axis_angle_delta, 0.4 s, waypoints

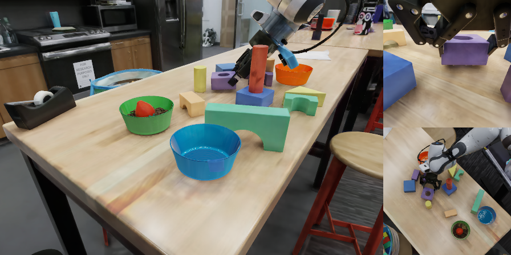R 623 -156 29, 46 41 -78, 66 -75 0, 71. Camera 152 423 262, 66 -58 -48, -66 -75 -1

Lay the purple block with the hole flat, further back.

position: -0.5 0.0 -0.1; rotation: -0.79 0.19 -0.59 0.3; gripper: 3.1
